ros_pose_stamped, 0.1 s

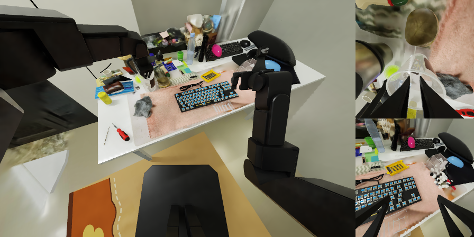R 601 -279 146, 82 -11 -56, -4 -99 13, 99. L 695 196 86, 13 7 -99, -84 -52 -15, 20. Base. Camera 219 26 447, 50 0 -86, -1 -100 0
right_pose: {position: {x: 0.6009, y: -0.2789, z: 0.1463}, orientation: {x: 0.884, y: 0.014, z: 0.463, w: 0.068}}
right_gripper: {position: 0.0992}
left_pose: {position: {x: 0.6953, y: 0.1958, z: 0.0864}, orientation: {x: -0.871, y: 0.485, z: -0.040, w: 0.061}}
left_gripper: {position: 0.0201}
base: {forward: 0.0000, left: 0.0000, turn_left: 0.000}

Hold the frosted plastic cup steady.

right_pose: {position: {x: 0.6009, y: -0.2788, z: 0.1462}, orientation: {x: 0.883, y: 0.014, z: 0.463, w: 0.068}}
left_pose: {position: {x: 0.6967, y: 0.1975, z: 0.1158}, orientation: {x: -0.872, y: 0.483, z: -0.039, w: 0.064}}
left_gripper: {position: 0.0272}
